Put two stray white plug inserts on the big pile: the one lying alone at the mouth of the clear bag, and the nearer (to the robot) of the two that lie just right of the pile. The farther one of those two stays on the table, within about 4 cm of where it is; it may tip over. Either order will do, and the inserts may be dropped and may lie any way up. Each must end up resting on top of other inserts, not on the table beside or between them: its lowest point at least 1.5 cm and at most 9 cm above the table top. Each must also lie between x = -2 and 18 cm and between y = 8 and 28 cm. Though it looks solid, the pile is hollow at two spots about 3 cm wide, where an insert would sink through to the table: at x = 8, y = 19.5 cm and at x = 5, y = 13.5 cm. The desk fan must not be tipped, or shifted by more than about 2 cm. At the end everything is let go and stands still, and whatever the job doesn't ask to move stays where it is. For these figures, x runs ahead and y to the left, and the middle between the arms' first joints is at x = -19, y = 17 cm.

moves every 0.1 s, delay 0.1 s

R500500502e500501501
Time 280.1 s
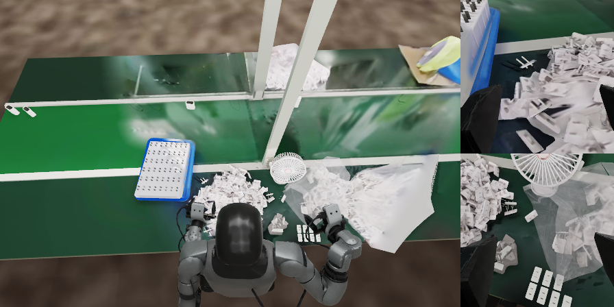C563 R584733311469560573594505535080e583727246 L480761329514533593599497486080e472742240

R500502506501498501500e501502504
R501505512502496503500e501504508
R501509519503494503500e502506513
R501513525503493503500e502508518
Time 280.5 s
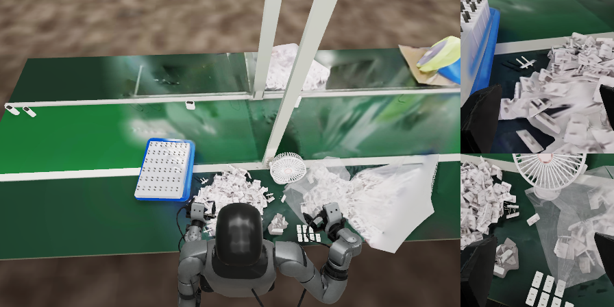C563 R584735314464557574592508539080e583728248 L480761329514533593599497486080e472742240

R498519529502491502500e503508522
R495526532500489500500e503508524
R491532532499486498500e502507527
R487537532498484496500e501507528
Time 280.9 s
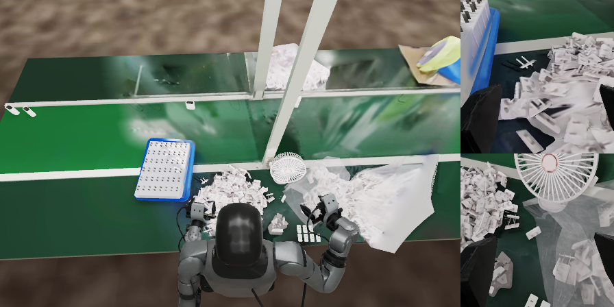C563 R582742325453554570586510550080e584731256 L480761329514533593599497486080e472742240

R482542529496482494500e500506529
R478545525495480492500e500504529
R476545519495479490500e499502528
R477544513495479488500e499501526
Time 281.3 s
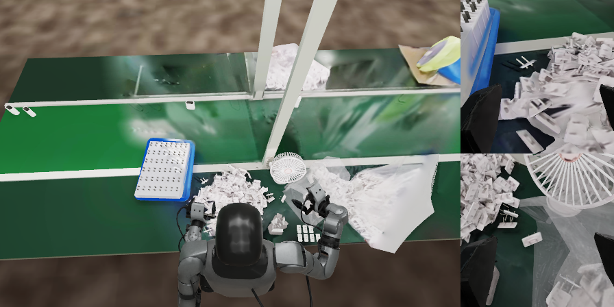C563 R575757335443561556574508567080e584733267 L480761329514533593599497486080e472742240

R478540509495479487500e499500524
R482535505495480488500e499498522
R486529502496482489500e499498519
R490522501498486491500e499498514
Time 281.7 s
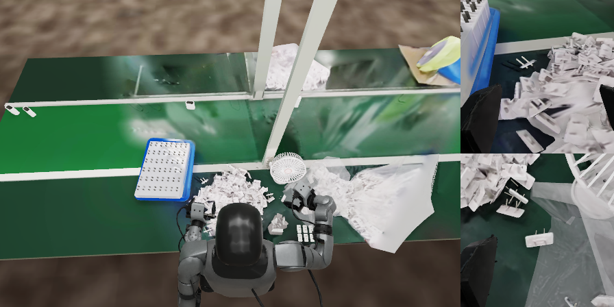C563 R569770337441571538558505581080e584733274 L480761329514533593599497486080e472742240

R494512501499490493500e499499509
R497503502501495496500e500499505
R500498503502498498500
R499496504
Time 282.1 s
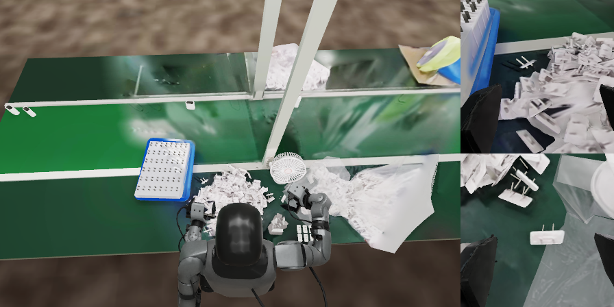C563 R568775336442575531552505585080e584733276 L480761329514533593599497486080e472742240

R499495504
R499495504
R500495504
R499495504
R499496504
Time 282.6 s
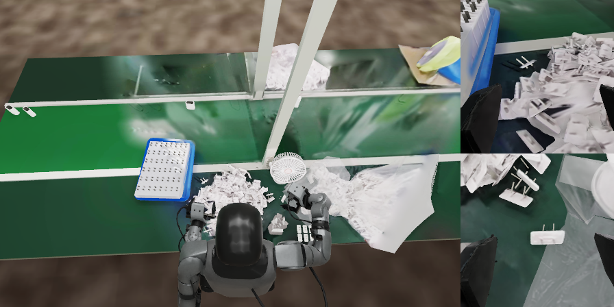C563 R568774336442575532551504586080e584733276 L480761329514533593599497486080e472742240

R500497503
hold
hold
hold
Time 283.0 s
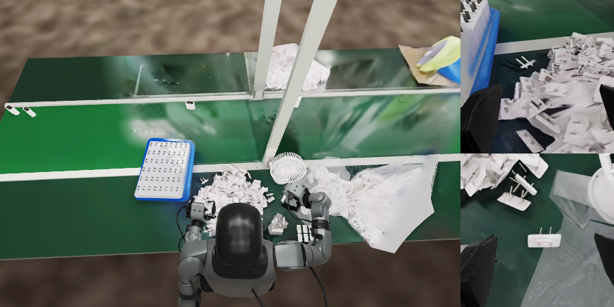C563 R567773337442575532551502586080e584733277 L480761329514533593599497486080e472742240

hold
R501506500500500500466
R501512500500500500466
R500512499499500500478
R497514499499499501495
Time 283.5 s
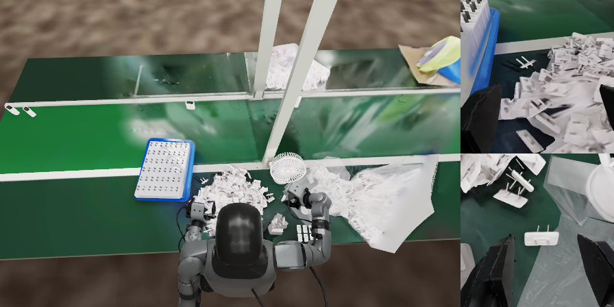C563 R568776337442575532551502586047e583733277 L480761329514533593599497486080e472742240

R496516500
R495518501
R494517501
R492516501
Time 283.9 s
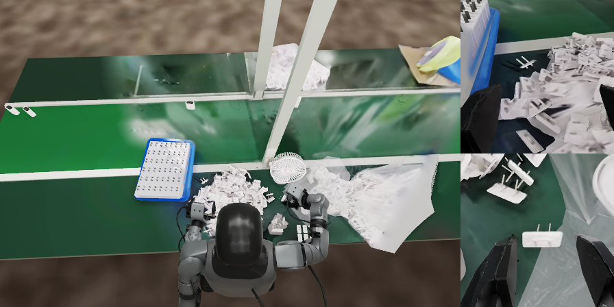C563 R567780338442575532551502586046e582734279 L480761329514533593599497486080e472742240

R492512501
R494509500
R496505499499499500472
R496504499499499500472
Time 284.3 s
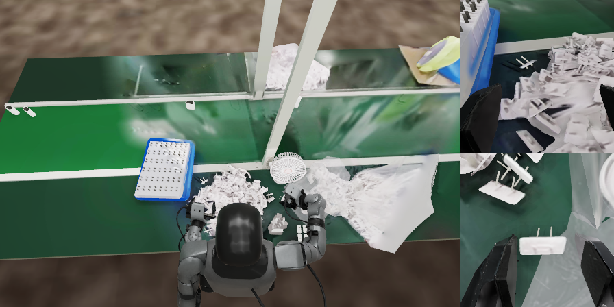C563 R566783339442575532551502586035e580735280 L480761329514533593599497486080e472742240

R496502499499499500484
R496502499499500500492
R497502498499500501492
R497502499500499501492
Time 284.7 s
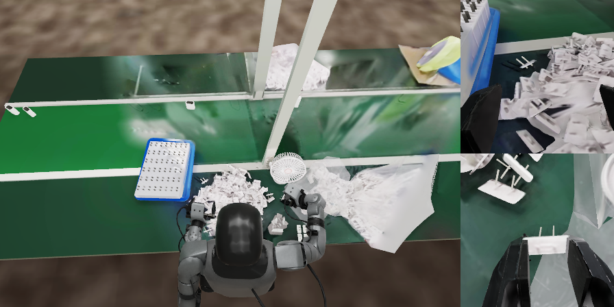C563 R566783339442575532551502586028e580735280 L480761329514533593599497486080e472742240

R496493496500500501490
R495484494500502502490
R485469493501504503490
R479457497504506504490
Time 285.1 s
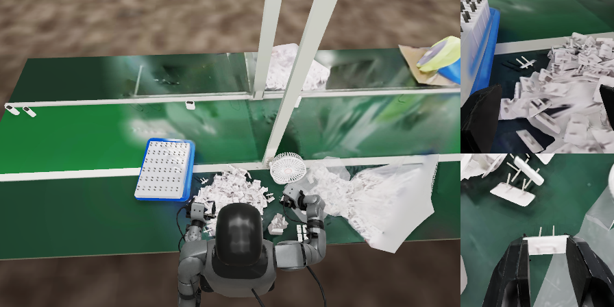C563 R564780337442575532552503585028e581736277 L480761329514533593599497486080e472742240

R468454498504507505490
R464457498504508505490
R467467499503508505490
R473476498503508505490
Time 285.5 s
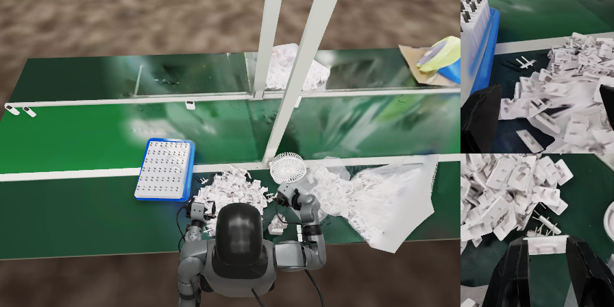C563 R552766336441570540558502581028e580737273 L480761329514533593599497486080e472742240

R486488499502505503490
R494494499
hold
hold
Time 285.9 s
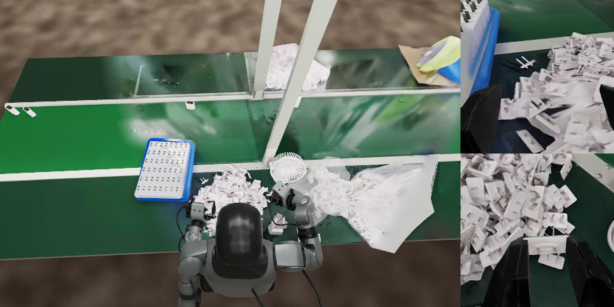C563 R548763336441568543561503579028e578739273 L480761329514533593599497486080e472742240

hold
R495499502500501501490
R489499504501502501490
R484499505501502502490
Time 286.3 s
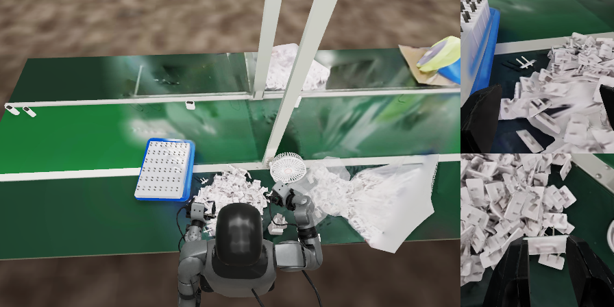C563 R547763337441567545562503578028e578739273 L480761329514533593599497486080e472742240

R483499505501502501490
R484500506501502501490
R484500506502502501490
R484500506
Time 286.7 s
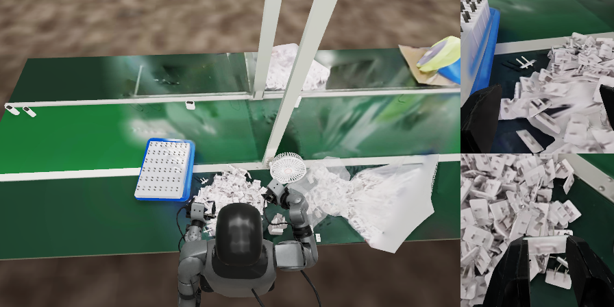C563 R541762339441565547564503577028e575741275 L480761329514533593599497486080e472742240

R488500504
R488502504501501501490
R486504504
R483505505502502502490
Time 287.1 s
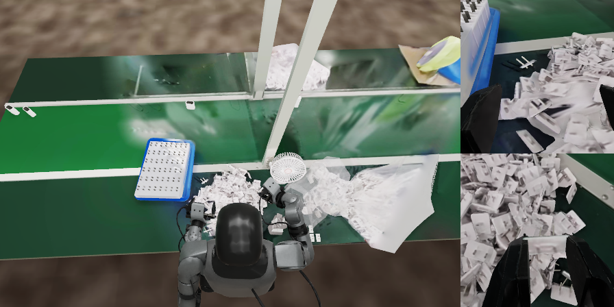C563 R537762341440563549565503576028e572742277 L480761329514533593599497486080e472742240

R484506506
R484507505501502501490
R484507505501502501490
R483506505
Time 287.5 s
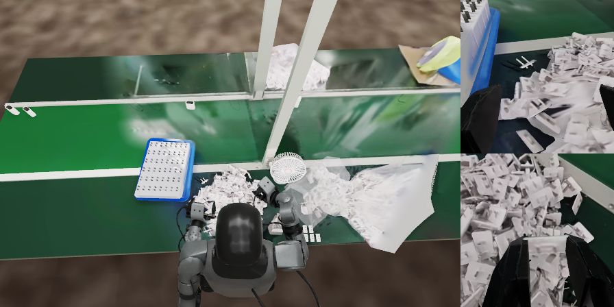C563 R532764343441562552568503573027e568744277 L480761329514533593599497486080e472742240

R488504504
R490507503501500500490
R490510503
R488512503
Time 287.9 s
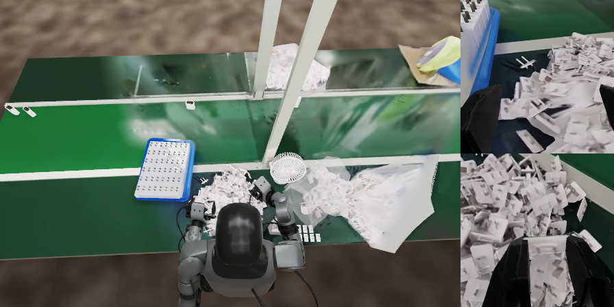C563 R529766344441561554569503572027e565745278 L480761329514533593599497486080e472742240

R492509501501500500514
R494504500501499500513
R496501499501499500509
R496501499
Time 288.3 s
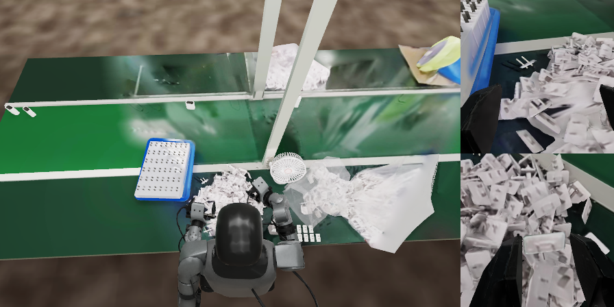C563 R528768345442560554570503572039e563746277 L480761329514533593599497486080e472742240

R496500499
R496501499
R500490496501499501500
R503480494502499502500
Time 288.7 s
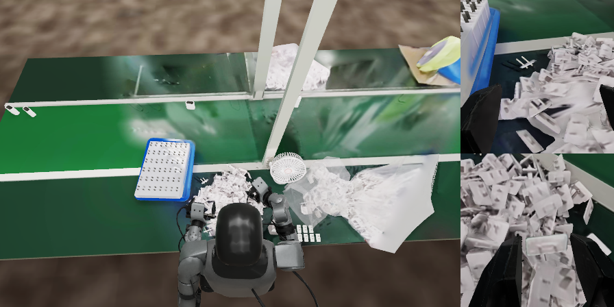C563 R527768345441560554569502572039e564745277 L480761329514533593599497486080e472742240

R508472492503500503500
R511471490503500504500
R508480492502500503500
R503489496
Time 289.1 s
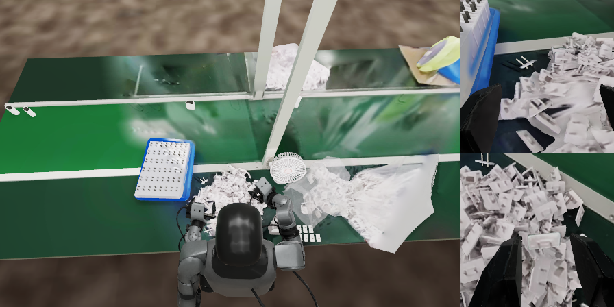C563 R531760342440557556569501572039e565745276 L480761329514533593599497486080e472742240

R500497499
hold
hold
R525517493493505495500e510497492
R573547477481514484500e526491476
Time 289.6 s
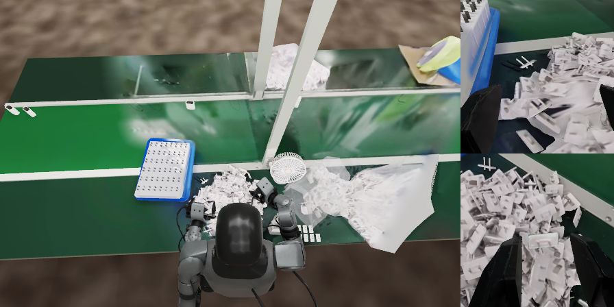C563 R532760341441558556570502571039e568744273 L480761329514533593599497486080e472742240

R592555469477518479500e531487471
R564534479485513486500e520490482
R526510494495506495500
R507501500
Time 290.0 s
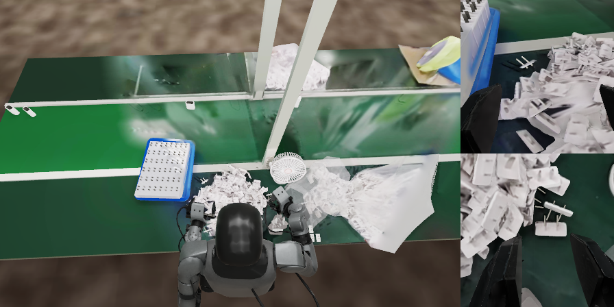C563 R554774333460577550580502560039e574741267 L480761329514533593599497486080e472742240

R505501500
R504501500
R504501500
R503501500
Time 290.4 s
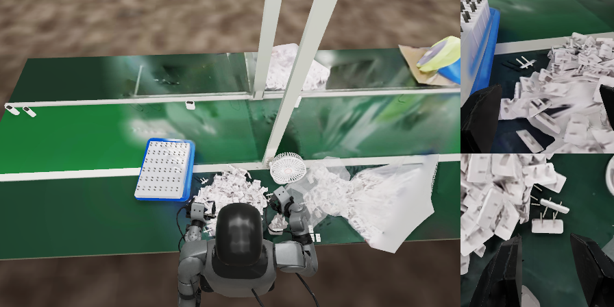C563 R554774333461577550580503560039e574741267 L480761329514533593599497486080e472742240

R502501500
hold
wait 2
R499505502
R498510505500501499500
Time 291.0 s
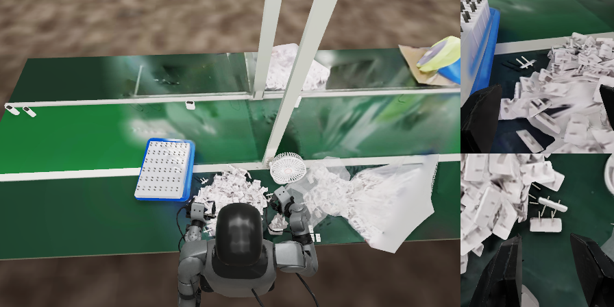C563 R555774333461578549580503559039e574742267 L480761329514533593599497486080e472742240

R497511505
R495511506
R495512507501501500500
R493514509
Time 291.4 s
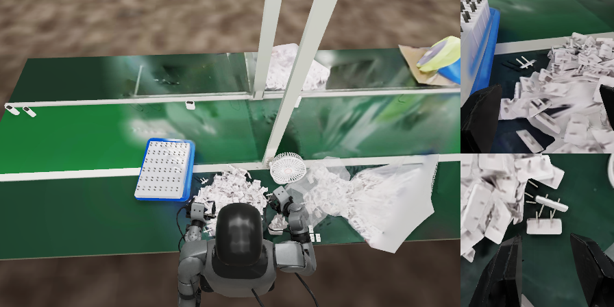C563 R554778334462578550581502558039e573742268 L480761329514533593599497486080e472742240

R494510506
R494509506
R493510507500500499500
R493509506
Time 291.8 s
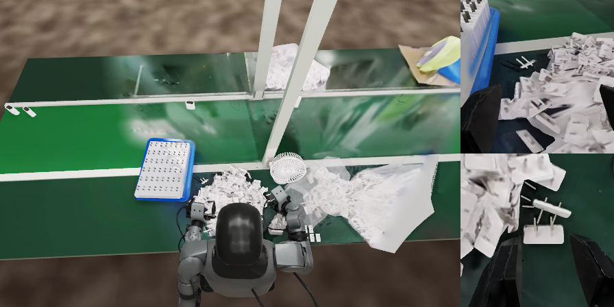C563 R553782337463578550582502557039e571743269 L480761329514533593599497486080e472742240

R494507504
R496503502501499500480
R496501502501499500480
R496499502501499500488
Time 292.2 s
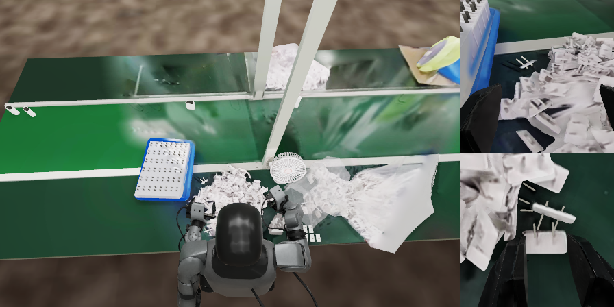C563 R553784337463578551582502557027e570744270 L480761329514533593599497486080e472742240

R497500501500500500492
R497500501500500500492
R496500501500499500492
R499491496501499501490
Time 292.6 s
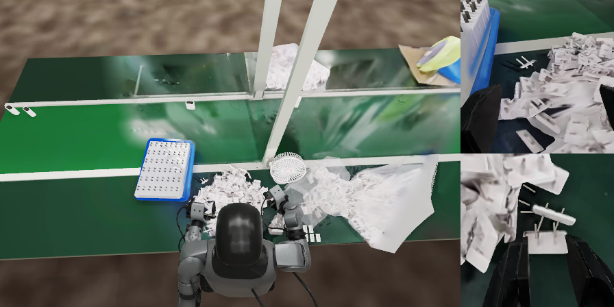C563 R552784338463578550582502557027e570744270 L480761329514533593599497486080e472742240

R503482491502499502490
R500464490506498504490
R494450492509497507490
R486451496511495509490
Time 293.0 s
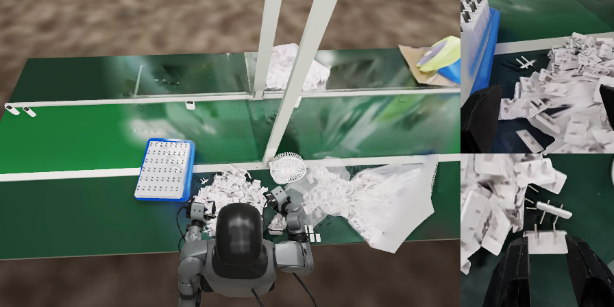C563 R552775335460574554581501558027e571743267 L480761329514533593599497486080e472742240

R484458499511495509490
R489475500507497506490
R494488500503499503490
R498497499
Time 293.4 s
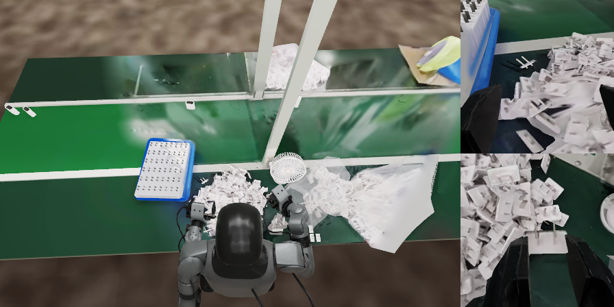C563 R549765335453566559579501562027e572743266 L480761329514533593599497486080e472742240

R498498499
R498498499
R498498499
hold
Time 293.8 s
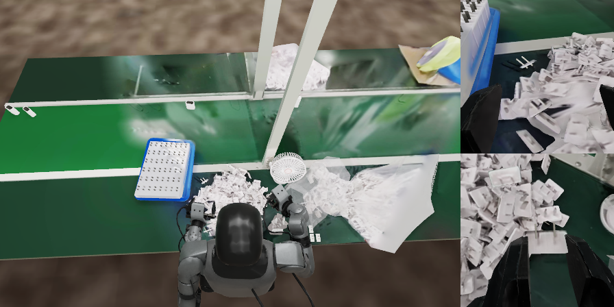C563 R548764335453566559579501562027e572743266 L480761329514533593599497486080e472742240

hold
hold
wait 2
R495500500500499501490
R489499501
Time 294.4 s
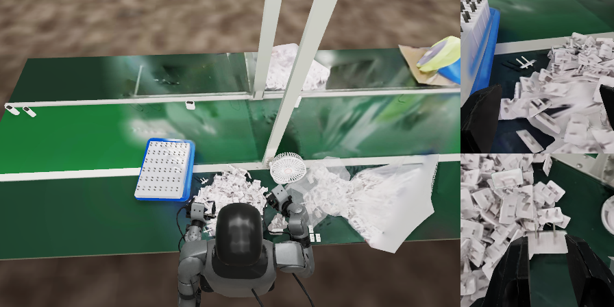C563 R548764335453566559579502562027e571743266 L480761329514533593599497486080e472742240

R484498501501498501490
R481497501
R482498501501498500490
R488499500
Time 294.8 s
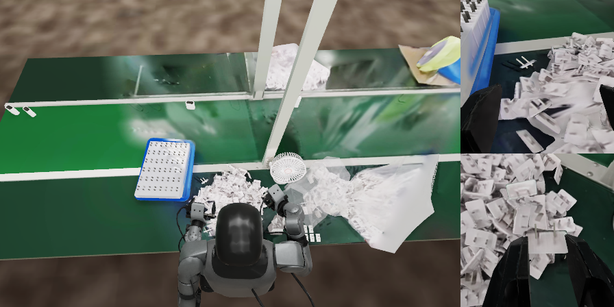C563 R542763335450564558577503564027e570744268 L480761329514533593599497486080e472742240

R489502500501498500490
R487504501
R484505502502498501490
R484507501
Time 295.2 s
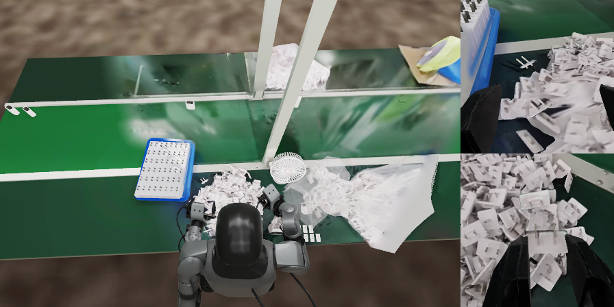C563 R537764335448563558576503565027e568745268 L480761329514533593599497486080e472742240

R484506501501498500490
R489505500
R491509501
R491512501501499500490
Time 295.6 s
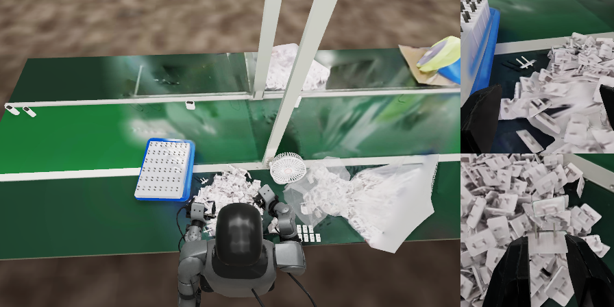C563 R533765336447562558575503566027e565746268 L480761329514533593599497486080e472742240

R491513501
R495509500500498499514
R497505500500499499513
R498503500500499499509
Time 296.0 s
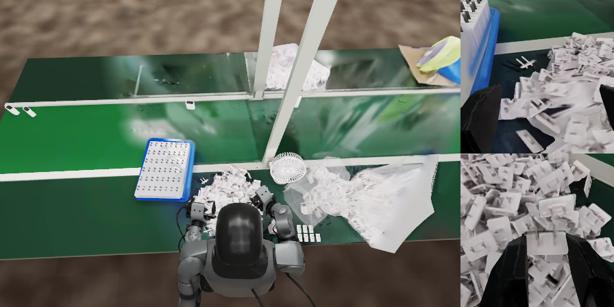C563 R532768336446562558575503566038e564746267 L480761329514533593599497486080e472742240

R498501500
R499502500
hold
R500495498502499501500
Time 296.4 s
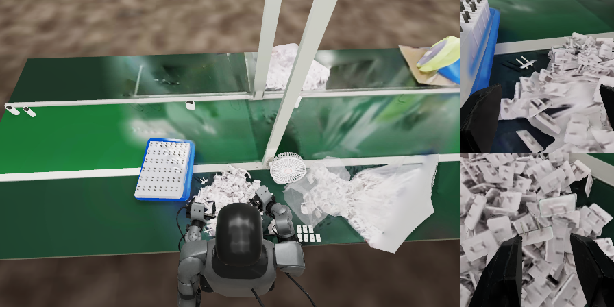C563 R531769336446562558575503566038e564746267 L480761329514533593599497486080e472742240

R502487497503499502500
R505474495506498504500
R508466493507498506500
R508467491507497507500
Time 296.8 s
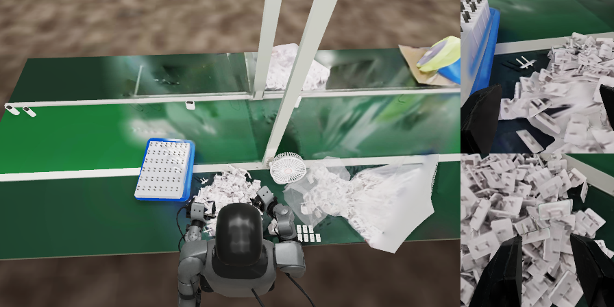C563 R533762335444557560574502568038e565746265 L480761329514533593599497486080e472742240

R508470491506498507500
R505481495504498504500
R502489498502499502500
R500496499
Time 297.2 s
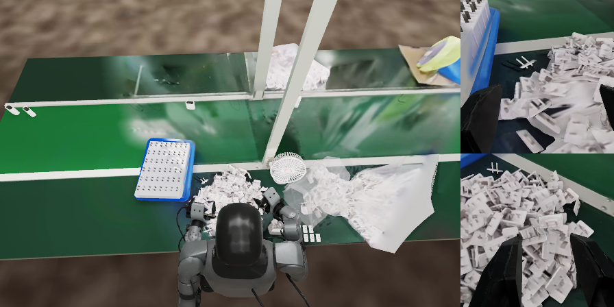C563 R535755333440551562573502569038e567745263 L480761329514533593599497486080e472742240

R500498499
hold
hold
hold
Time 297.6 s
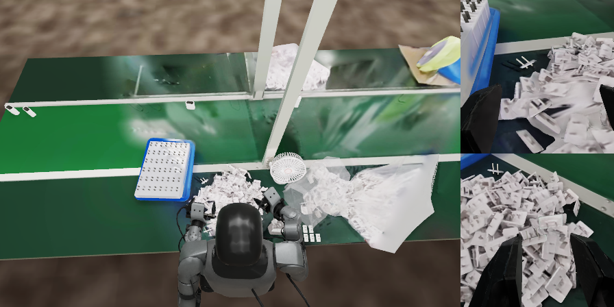C563 R535755333440551562572503569038e567745263 L480761329514533593599497486080e472742240

hold
hold
hold
hold
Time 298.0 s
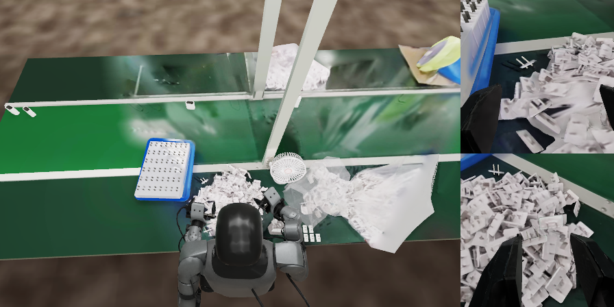C563 R535755332439550562572503569038e567745263 L480761329514533593599497486080e472742240

hold
hold
hold
hold
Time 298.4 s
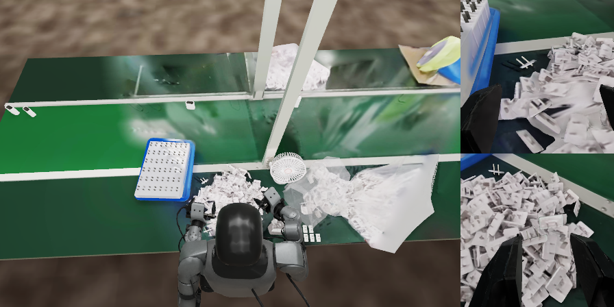C563 R535755332439550562572503569038e567745263 L480761329514533593599497486080e472742240

hold
hold
hold
hold
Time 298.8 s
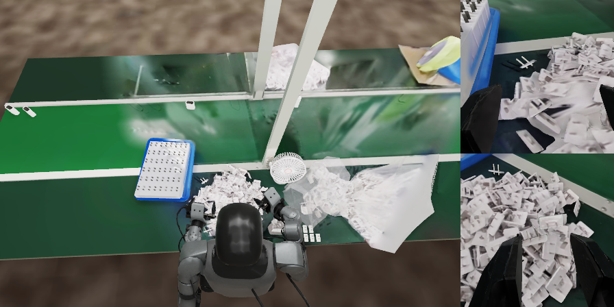C563 R535755332439550562572503569038e567745263 L480761329514533593599497486080e472742240

hold
hold
hold
hold
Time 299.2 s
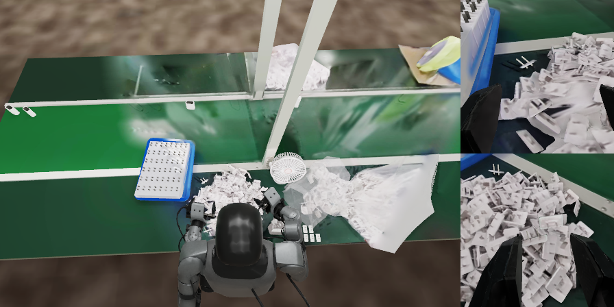C563 R535755332439550562572503569038e567745263 L480761329514533593599497486080e472742240

done
